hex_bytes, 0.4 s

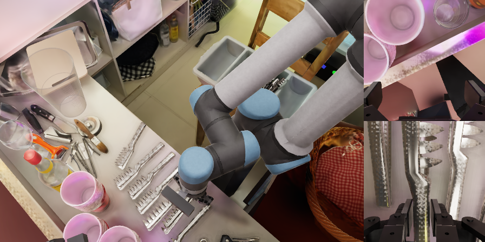R 32 882 203, 1 100 0, -78 1 63, 19. L -214 642 -22, 0 100 -1, 37 -1 -93, 85. Camera 960, 0 89 46, 100 0 0

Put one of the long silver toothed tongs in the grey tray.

764C69636800800800FFF800800800800800800003
